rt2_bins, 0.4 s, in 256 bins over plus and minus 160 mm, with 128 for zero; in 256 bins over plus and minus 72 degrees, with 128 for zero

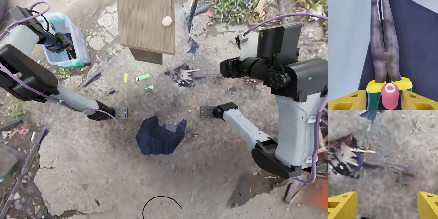R 200 -261 244, 41 10 -91, 24 -97 1, 52. L 370 529 38, 24 16 -96, 51 -86 -1, 27. Camera 47 -6 725, -4 0 -100, -1 -100 0

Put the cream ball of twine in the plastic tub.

0 128 128 128 128 128 128 110 130 129 181 128 128 127 181
